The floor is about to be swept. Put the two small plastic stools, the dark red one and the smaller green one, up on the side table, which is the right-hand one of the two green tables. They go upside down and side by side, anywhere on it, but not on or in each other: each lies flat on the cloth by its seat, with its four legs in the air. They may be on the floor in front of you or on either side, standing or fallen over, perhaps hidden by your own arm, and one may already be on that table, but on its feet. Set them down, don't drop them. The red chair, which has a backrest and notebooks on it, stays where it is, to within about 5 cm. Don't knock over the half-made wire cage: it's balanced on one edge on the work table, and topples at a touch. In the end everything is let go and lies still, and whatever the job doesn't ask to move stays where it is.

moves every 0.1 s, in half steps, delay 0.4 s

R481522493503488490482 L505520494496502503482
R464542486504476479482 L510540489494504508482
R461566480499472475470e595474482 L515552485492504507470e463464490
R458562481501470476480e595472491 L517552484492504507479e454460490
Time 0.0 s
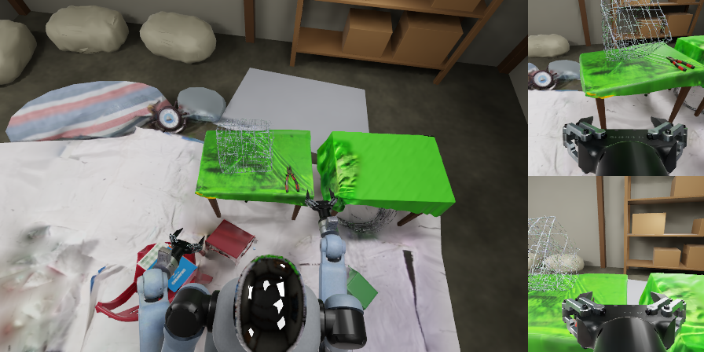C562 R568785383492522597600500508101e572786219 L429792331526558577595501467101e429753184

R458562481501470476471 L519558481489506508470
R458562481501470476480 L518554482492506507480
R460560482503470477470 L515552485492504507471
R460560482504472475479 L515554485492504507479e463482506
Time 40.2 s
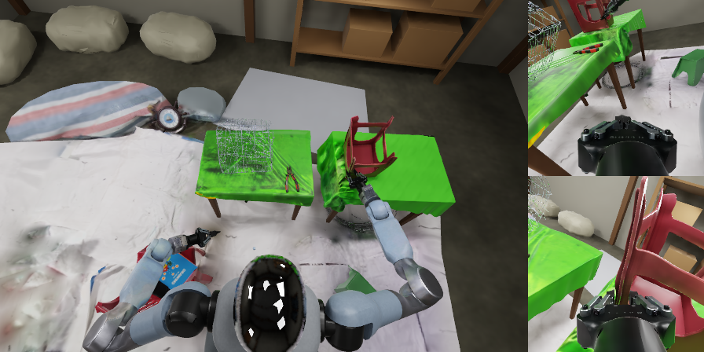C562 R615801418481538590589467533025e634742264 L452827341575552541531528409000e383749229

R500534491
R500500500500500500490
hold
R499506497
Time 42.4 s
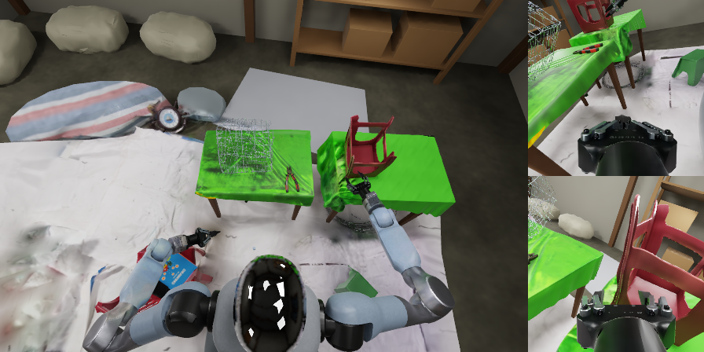C562 R619796405481537591589467532063e639733253 L452827341575552541531528409000e383749229

R491498500
hold
hold
R505516478496498498500
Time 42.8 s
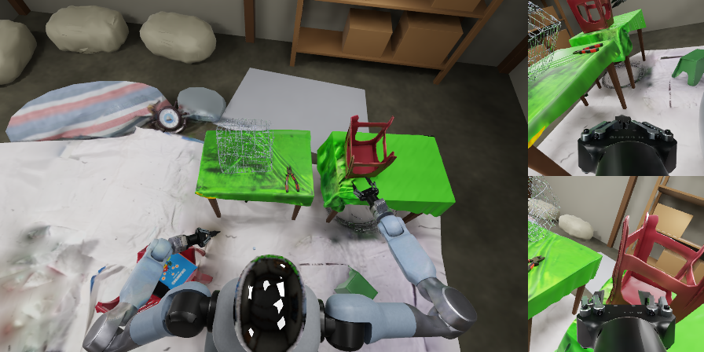C562 R620790397481537591589467532063e643724246 L452827341575552541531528409000e383749229

R512534455490498497500
R520546440487498495500
R509526464492498498500
R508526463490498497505
R514534451488498496505
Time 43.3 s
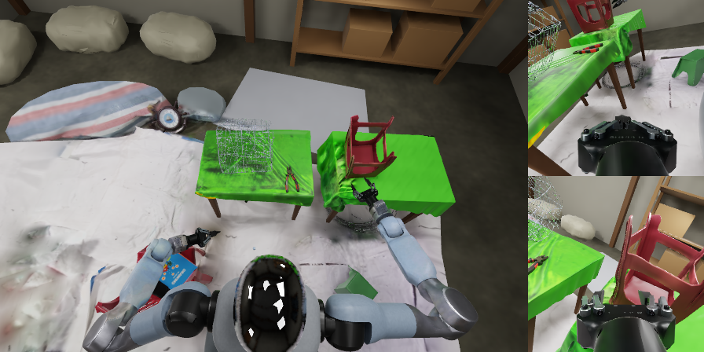C562 R621794391481541589588467534063e644721244 L452827341575552541531528409000e383749229

R521544439487498495500
R509528462490498497500
R508526463490498497500
R513532453488498496500
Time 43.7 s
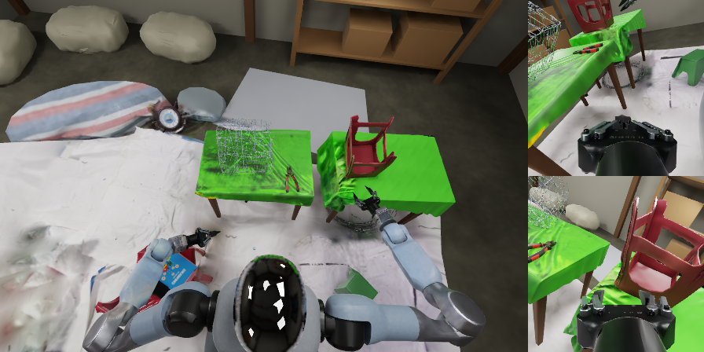C562 R623799384481547586587468537067e645717242 L452827341575552541531528409000e383749229

R520544440487498495500
R509526464492498498500
R510528463492498498505
R516534452488498496505
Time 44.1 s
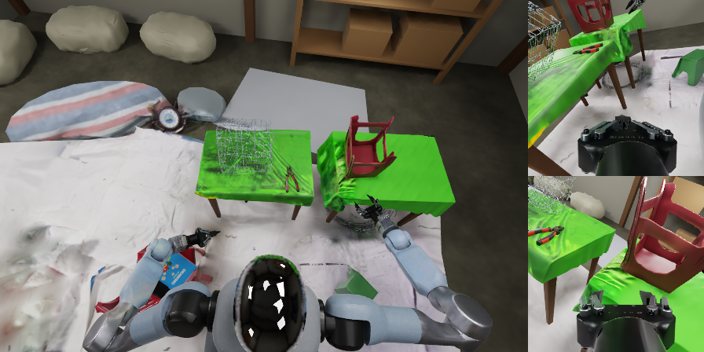C562 R626807373481555581586469541067e645712239 L452827341575552541531528409000e383749229

R519544438484498496500
R510526463492498498500
R512526463492498498500
R516536452488498496500
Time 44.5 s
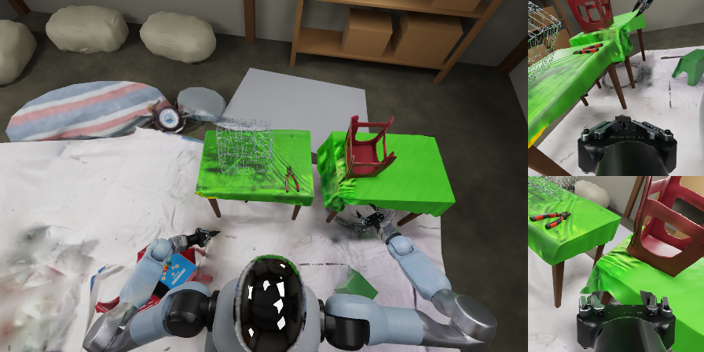C562 R628813365481560578585470544071e645708238 L452827341575552541531528409000e383749229

R524544440486498493500
R515526463491498495500
R515526463490498497506
R520534452488498496506
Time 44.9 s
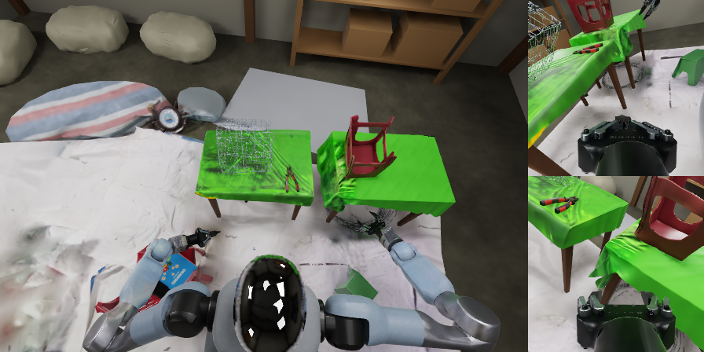C562 R631820355481567572583472548072e645705237 L452827341575552541531528409000e383749229

R525544439487498495500
R518526462493500496500
R518526462491500495500
R519534451489498494500
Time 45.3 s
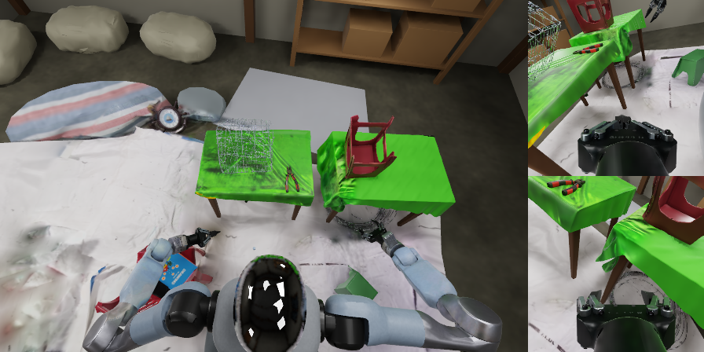C562 R633826347481571567582474551076e645703237 L452827341575552541531528409000e383749229

R521544439485498494500
R518526462490498497500
R518524464493498496500
R523534451489498494500
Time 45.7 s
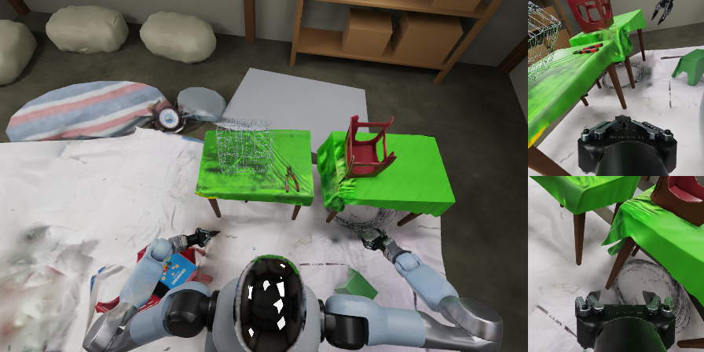C562 R636832338482576562581476553077e645702237 L452827341575552541531528409000e383749229

R523544438485498494500
R517526464490498497500
R515526463490498497500
R519536451489498494500
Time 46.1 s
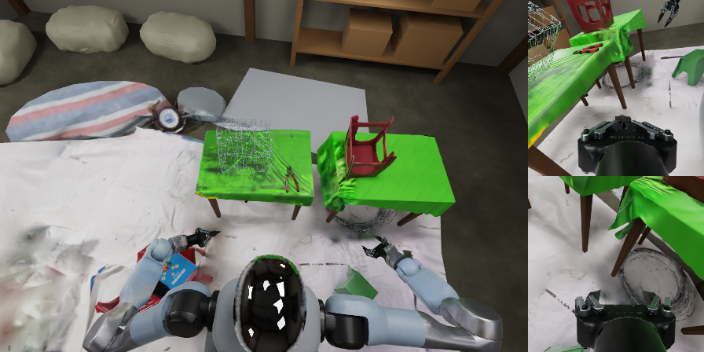C562 R639840327483582555580478557077e645702237 L452827341575552541531528409000e383749229

R521544439487498495500
R513528462490500497500
R517526464491500495500
R516534452488498496500
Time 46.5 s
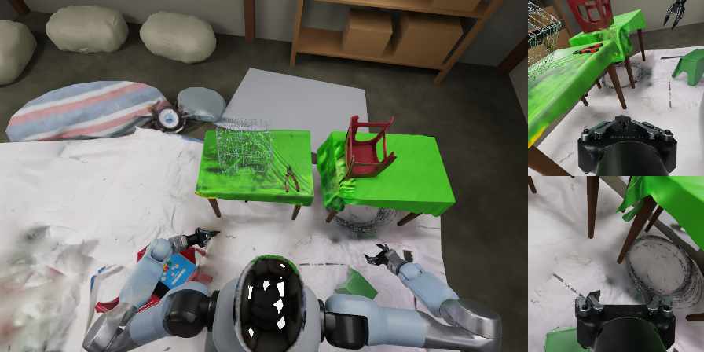C562 R642846319485586548578481559077e645703237 L452827341575552541531528409000e383749229

R521546437487498495500
R516528461493498496500
R516526461490498497500
R519534454488498496500
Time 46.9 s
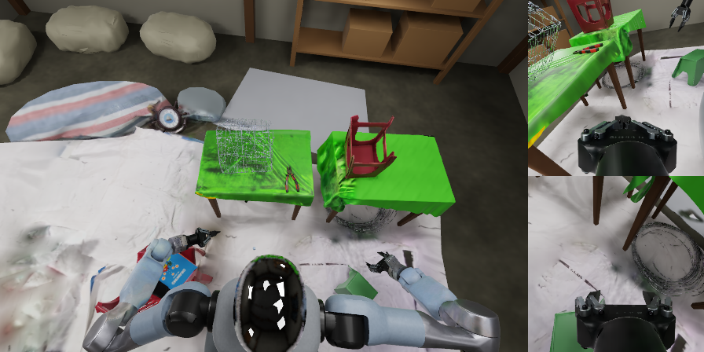C562 R644852311486589543577483561077e645704237 L452827341575552541531528409000e383749229

R522544439487498495500
R514528460490498497500
R515526463491500495500
R519534454489498494500
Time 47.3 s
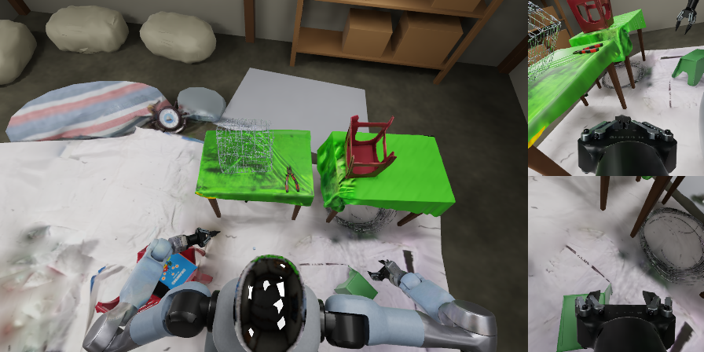C562 R647858302487592536576486563077e645706237 L452827341575552541531528409000e383749229

R519544438486498497500
R516526461490500497500
R519524463491498495500
R520534452489496494500
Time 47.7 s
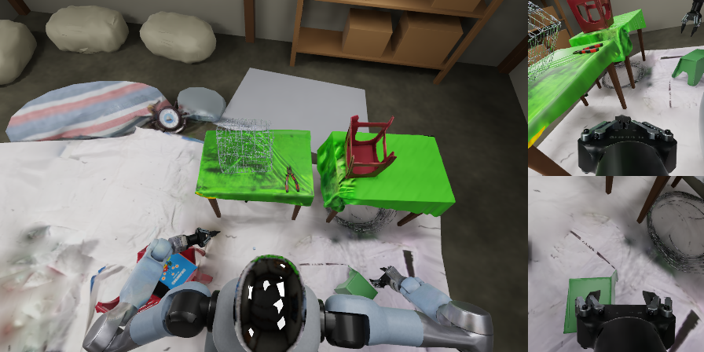C562 R649865293489595529575489565077e645709237 L452827341575552541531528409000e383749229

R521544437487498495500
R514526460490500497500e495522488
R518526462490500497500e496522487
R522534453488498496500
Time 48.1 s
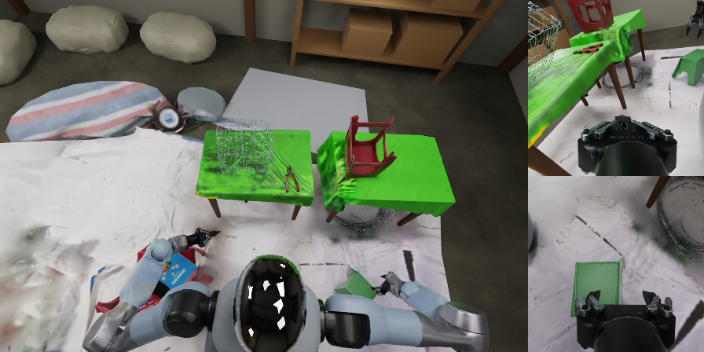C562 R652872284491597522574492567077e645713237 L452827341575552541531528409000e383749229

R521540441487498495500
R518524462493500496500
R516518470493498496500
R516520470493498496500
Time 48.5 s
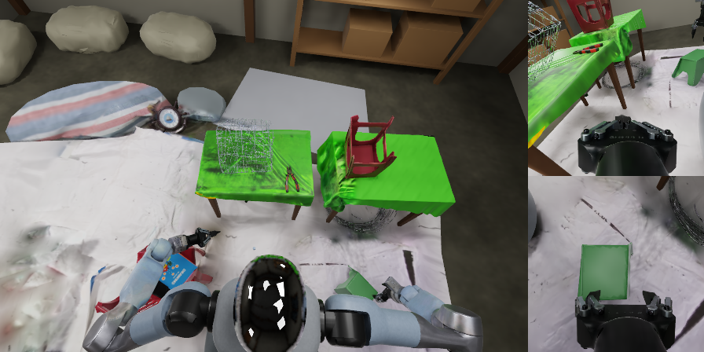C562 R654878274492599514573496568077e644718235 L452827341575552541531528409000e383749229

R510520472495500497500
R510516476495500497500
R511512479495498497500
R508510484
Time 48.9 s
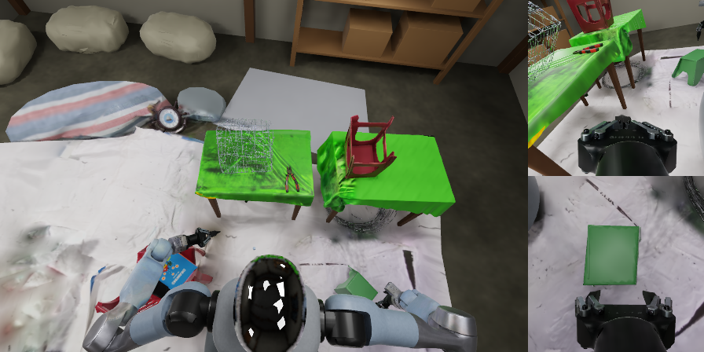C562 R657883267494599508572498569077e643722235 L452827341575552541531528409000e383749229

R508510488496500498500
R508510488
R506508488496500498500
R506508488
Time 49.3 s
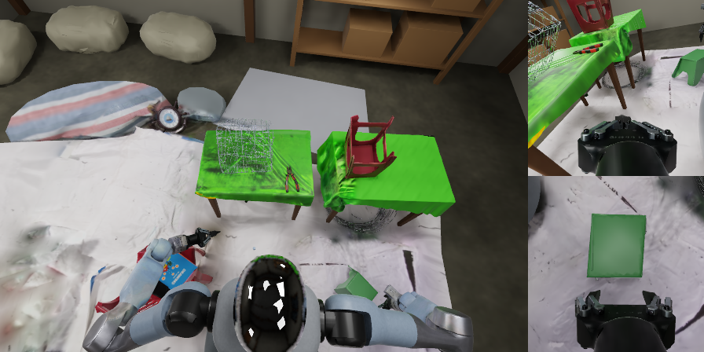C562 R658886263496600505572499569077e642725235 L452827341575552541531528409000e383749229

R504506493
R504502497
R504500500
R504500500
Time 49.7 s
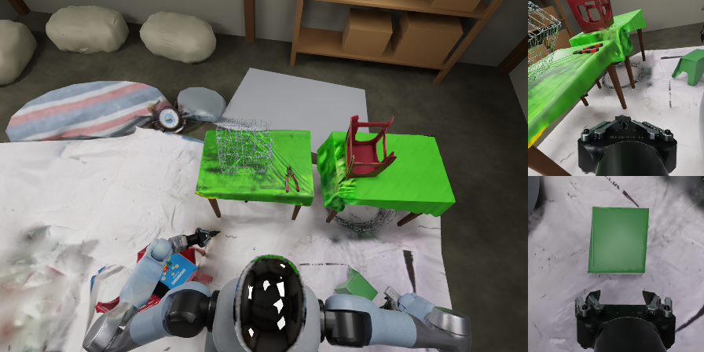C562 R659888260496600503572500569077e642726234 L452827341575552541531528409000e383749229

hold
hold
hold
hold
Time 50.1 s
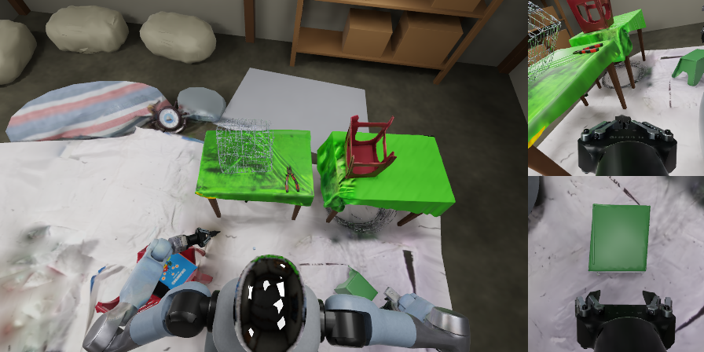C562 R659888260497600503572500569077e642727234 L452827341575552541531528409000e383749229

R507528499
R513558496500504500500
R513546496
R513542500
R510552507
R487560516
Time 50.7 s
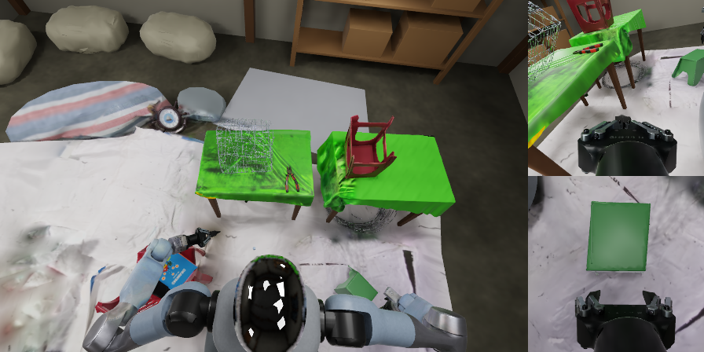C562 R659894260496600503573501569077e640732235 L452827341575552541531528409000e383749229

R484552521
R481526528
R470508527
R458500528
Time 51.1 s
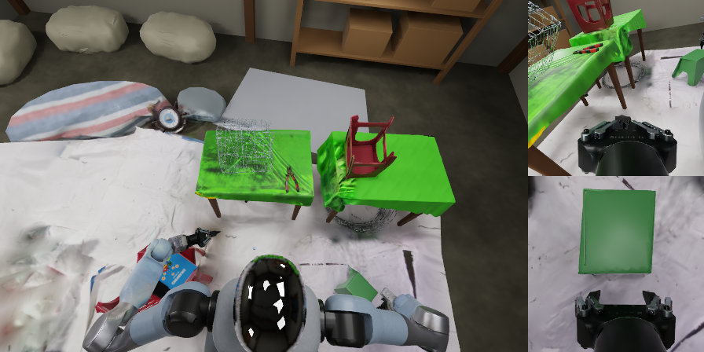C562 R658905261496600503573501568077e635743236 L452827341575552541531528409000e383749229

R448498531
R436498537501502503500
R432498539
R431498543
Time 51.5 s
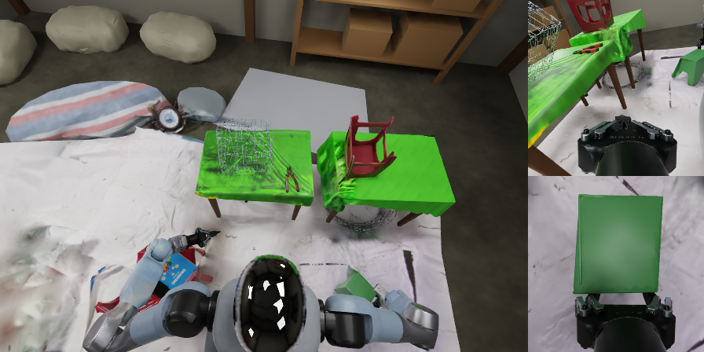C562 R653908266497600503573500568077e633748238 L452827341575552541531528409000e383749229

R431498543
R431498543e493512496
R426500543501502503500e489516494
R425500540
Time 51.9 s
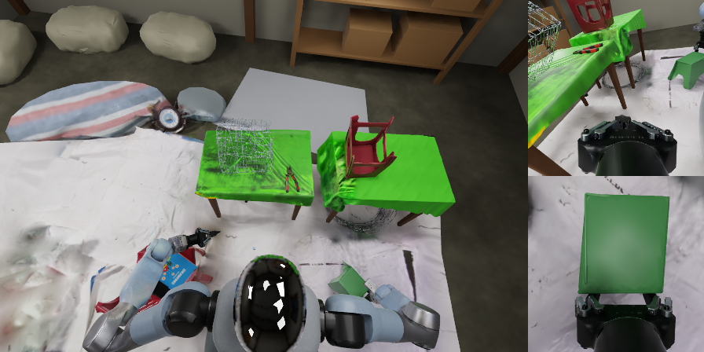C562 R642908272497600502574501567077e633748238 L452827341575552541531528409000e383749229

R428500539
R429498542502502501500
R428498544
R427498541
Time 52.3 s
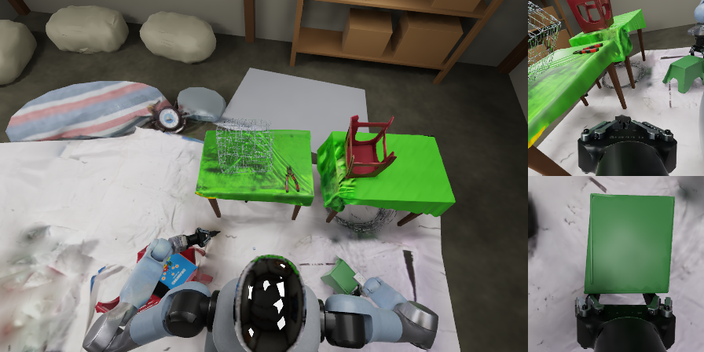C562 R628908280497600502575501567077e631751239 L452827341575552541531528409000e383749229

R429498542
R430498540
R429498542502502501500
R430498540
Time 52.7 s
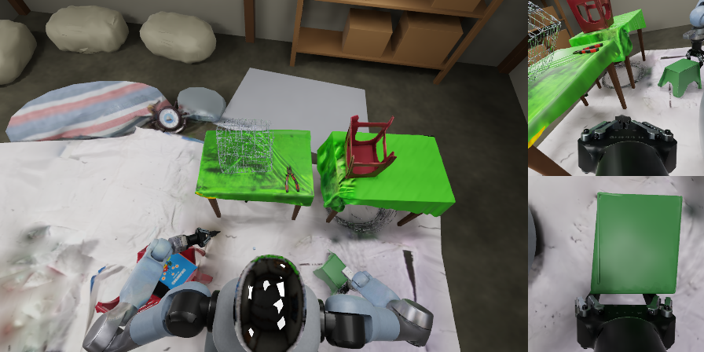C562 R616908286498600502575501566077e629754240 L452827341575552541531528409000e383749229

R430496540503502504500
R431496541
R434498540
R431498541502502501500
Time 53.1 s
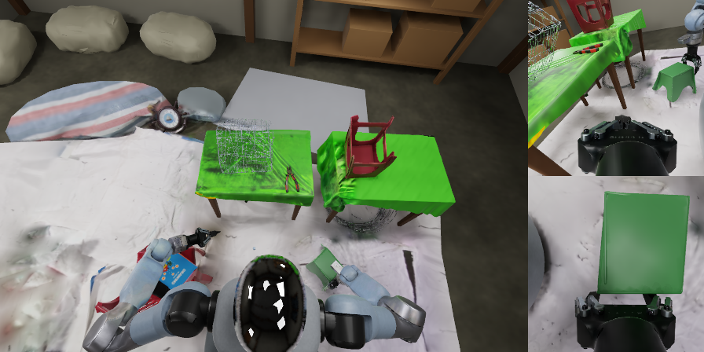C562 R603909294498600502576500565077e626759243 L452827341575552541531528409000e383749229

R431496541
R431496538e479518536
R431496541501502503500e480514544
R435498538
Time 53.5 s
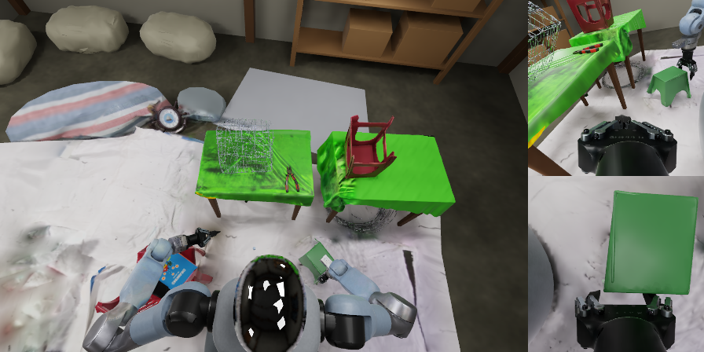C562 R590909301497600503576500565077e621764247 L452827341575552541531528409000e383749229

R437500539
R447500533500502500500e486496571
R455498531e486496567
R467498524
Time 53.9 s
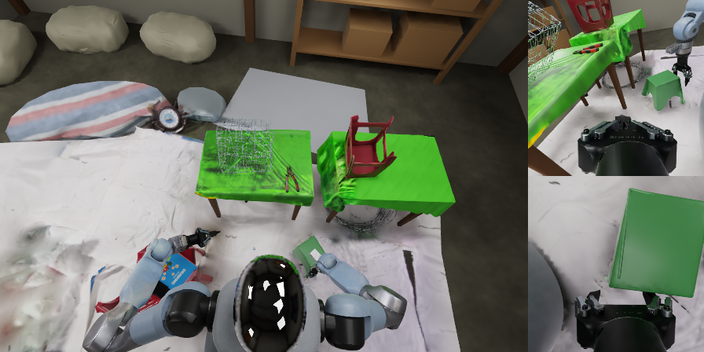C562 R576908308496600503577501564077e617767254 L452827341575552541531528409000e383749229

R472498519
R499484493
R521468473e538464500
R530436464e563438505
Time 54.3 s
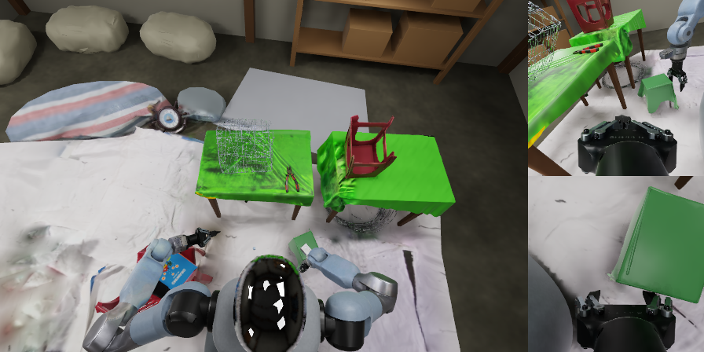C562 R566908314496600503578501563077e615766265 L452827341575552541531528409000e383749229

R521410473
R501438489
R491478495e511482510
R492498494e501494512
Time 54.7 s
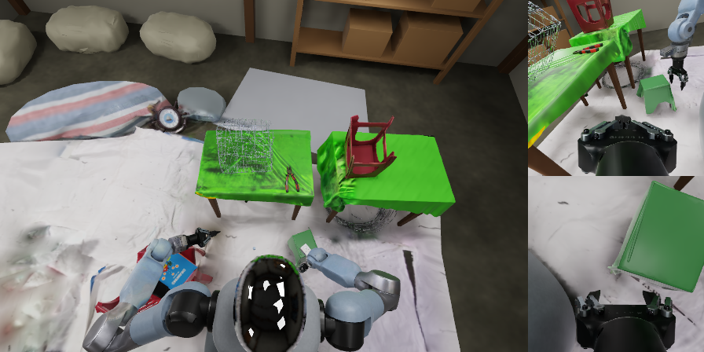C562 R570902310497600503578501562077e618762266 L452827341575552541531528409000e383749229

hold
hold
hold
hold
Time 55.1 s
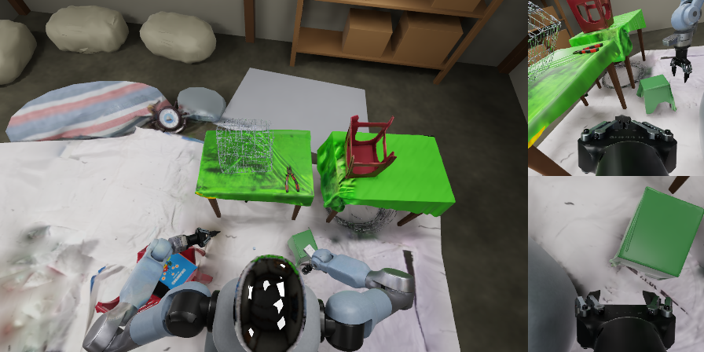C562 R570894309496600503578501563077e625755267 L452827341575552541531528409000e383749229

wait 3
R521480520500490500500
R541458542501480503500
R546468560504472502500
R533490553504466502500e503458560
R527504543501464503500e494464564
R538504549502462501500
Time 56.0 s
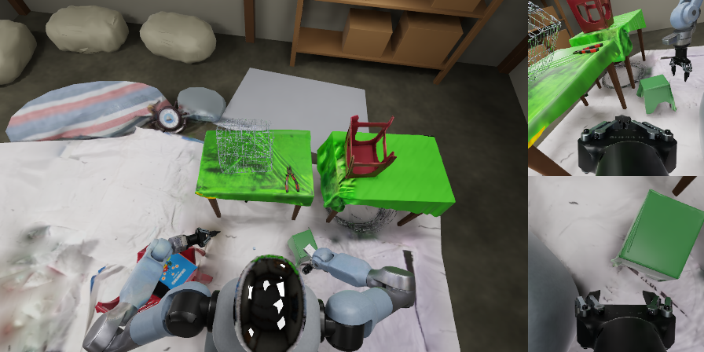C562 R573890312494600502573502569077e626751270 L452827341575552541531528409000e383749229

R536504552503464504500
R533504549503466504500
R537504551504466502500
R535504550503464504500
